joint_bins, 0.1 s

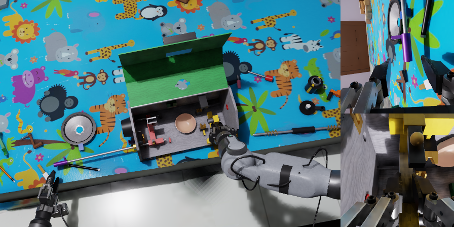R joints -24 47 -52 97 -95 5 -53, 521 -150 329, 70 3 -71, -4 100 0, 16. L joints 28 -30 85 -62 0 -9 -59, 433 441 289, 92 -21 -34, -35 -3 -94, 40. Camera 105 84 1605, 35 -6 -93, -17 -99 0

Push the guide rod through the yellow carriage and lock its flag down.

128 128 128 128 128 128 128 0 122 131 128 123 127 127 144 102
